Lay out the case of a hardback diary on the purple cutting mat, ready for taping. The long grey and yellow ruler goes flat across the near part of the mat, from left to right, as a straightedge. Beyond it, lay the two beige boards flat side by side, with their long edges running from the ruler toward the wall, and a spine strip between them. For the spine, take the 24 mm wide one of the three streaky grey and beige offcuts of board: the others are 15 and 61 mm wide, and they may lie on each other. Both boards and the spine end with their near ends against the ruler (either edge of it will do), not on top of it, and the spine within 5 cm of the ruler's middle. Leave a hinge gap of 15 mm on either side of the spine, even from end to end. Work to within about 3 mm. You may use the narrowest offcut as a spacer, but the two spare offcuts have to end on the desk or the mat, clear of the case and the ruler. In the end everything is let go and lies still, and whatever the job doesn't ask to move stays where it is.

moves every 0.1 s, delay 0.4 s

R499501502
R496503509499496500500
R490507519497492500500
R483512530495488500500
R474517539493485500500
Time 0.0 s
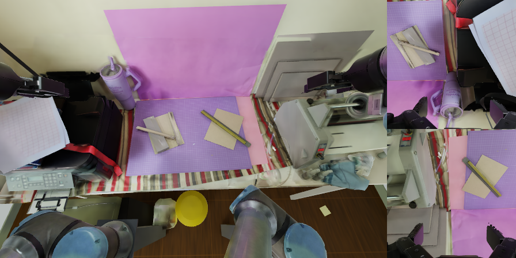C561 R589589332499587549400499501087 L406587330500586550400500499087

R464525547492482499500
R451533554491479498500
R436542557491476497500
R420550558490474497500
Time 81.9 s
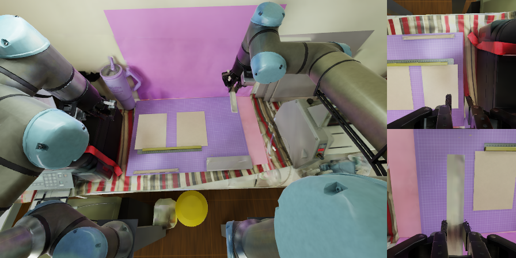C561 R529645377493599510400493499023 L429618331501598518400501500022

R427560479497499496490
R433557474498499497490
R422567465497499496490
R453542476
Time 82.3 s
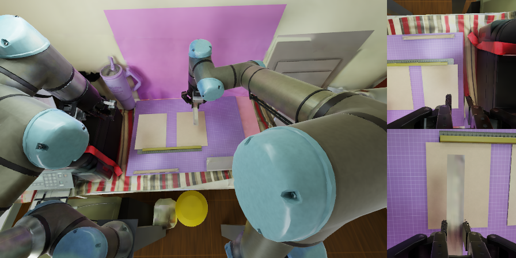C561 R494671374496600503400496498023 L429618331501598518400501500022

R480518489
R495504498
hold
hold
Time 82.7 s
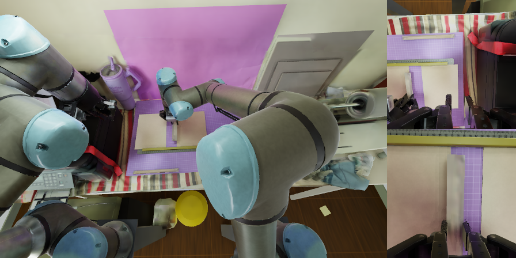C561 R473690365500600500400500497023 L429618331501598518400501500022

hold
R500501499
R500503498
R500504497
R499504497
R500504497
R500504497
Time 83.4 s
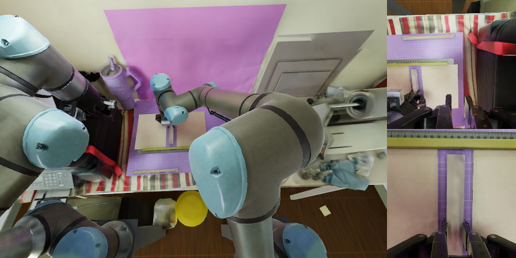C561 R471691365500600500400500497023 L429618331501598518400501500022

R500504497
R500503497
R500504497
R500504497
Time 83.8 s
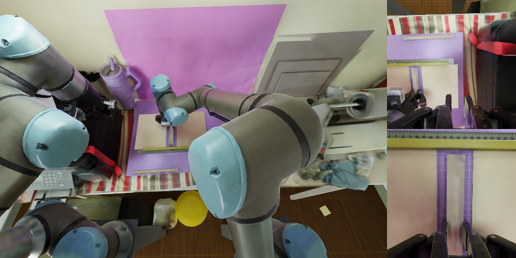C561 R471692364500600501400500497023 L429618331501598518400501500022

R500503498
R500503498
R500503498
R500503497
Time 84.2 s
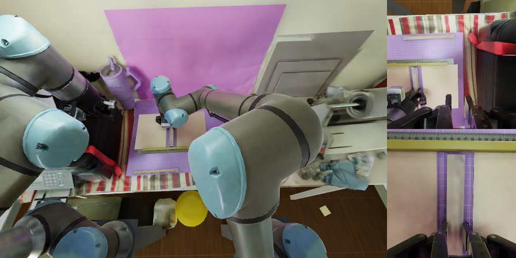C561 R471693363500600501400500497023 L429618331501598518400501500022

R501503497
R501503497
R500502498
R500501498
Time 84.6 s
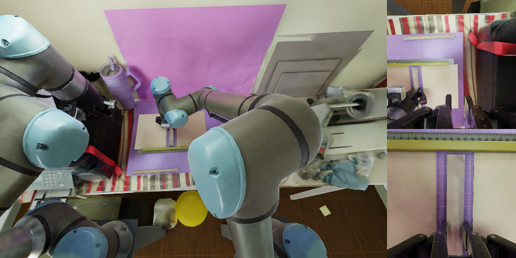C561 R471694363500600501400500497023 L429618331501598518400501500022

hold
hold
hold
hold
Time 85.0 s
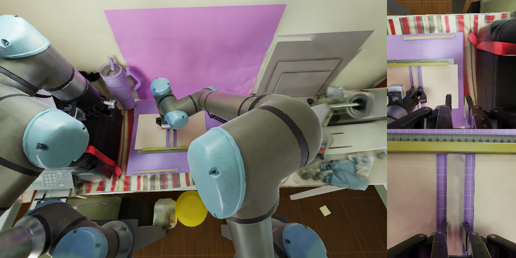C561 R471695362500600500400500497023 L429618331501598518400501500022

R500500499500499500514
R500500500500499500510
R500500500500499500510
R500500500500500500506
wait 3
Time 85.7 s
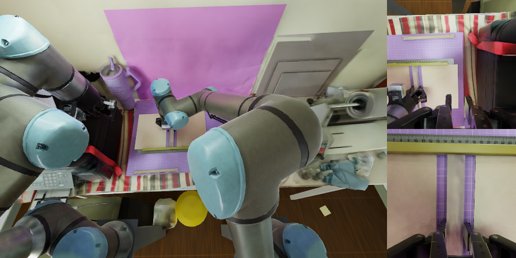C561 R471695362500600500400500497034 L429618331501598518400501500022

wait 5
R500496500
R500492500
R500484500
R499479501
R499484501
R500493501
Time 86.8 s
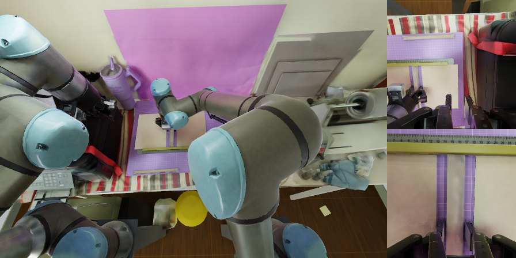C561 R472694362500600500400500497033 L429618331501598518400501500022

hold
hold
R506495502
R522481509
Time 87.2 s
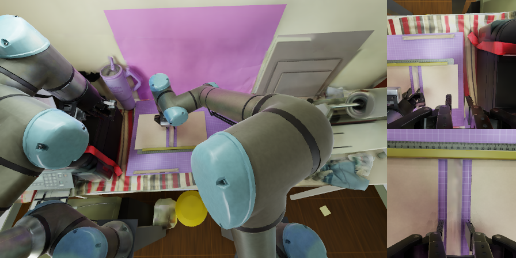C561 R471689362500600500400500497033 L429618331501598518400501500022

R546461515501501501500
R571441520502501502500
R592427516503501503500
R607419509504501502500
R616417495504501502500
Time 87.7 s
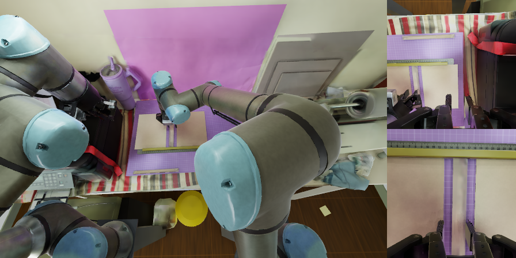C561 R478683364500600501400500497033 L429618331501598518400501500022

R619419481505501501500
R615425466505501501500
R606434453505502500500
R592444444505502499500
